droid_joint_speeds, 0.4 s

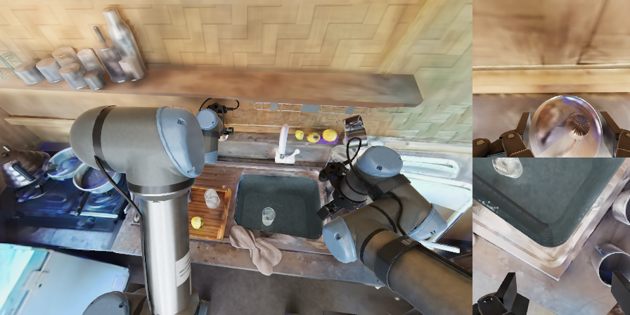R joints -62 -80 -139 -50 90 -6, 355 -263 372, 0 0 -100, 55 -84 0, 88. L joints -88 -131 -103 -3 89 0, 741 188 301, 55 0 -84, 1 -100 0, 67. Camera 74 2 1055, 57 10 -82, 12 -99 -4

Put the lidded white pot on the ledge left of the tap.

[0.00, 0.00, 0.00, 0.00, 0.00, 0.00, 0.00, 0.00, -0.02, 0.00, 0.03, -0.01, 0.00, 0.69]
